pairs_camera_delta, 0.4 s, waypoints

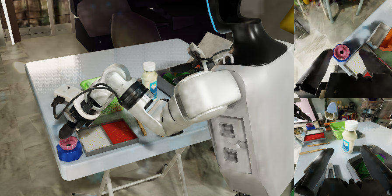R 95 -68 1109, -94 29 16, 0 -49 87, 75. L -198 81 875, -56 57 60, 38 -47 80, 61. Camera 571, 0 -87 -48

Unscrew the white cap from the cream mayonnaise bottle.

R: position x=-15 y=-3 z=+7 rotation rx=-0.1 ry=-1.1 rz=+5.0 grip=+1 | L: position x=+1 y=-5 z=-15 rotation rx=-1.6 ry=-1.7 rz=-1.0 grip=+1
